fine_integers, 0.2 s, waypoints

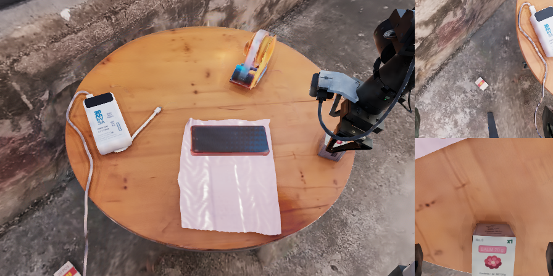R 332 -338 82, 7 27 -96, 91 -41 -5, 97. L 272 348 319, 47 -2 -88, -3 -100 0, 98. Camera 6 -31 529, 58 -9 -81, -10 -99 5
33247,-33750,8195,-24690,-15835,-3116,9724,27185,34782,31876,30357,-495,7665,9820

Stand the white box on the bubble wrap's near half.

32649,-35425,9504,-24966,-16064,-3201,9798,27180,34777,31879,30355,-496,7664,9820
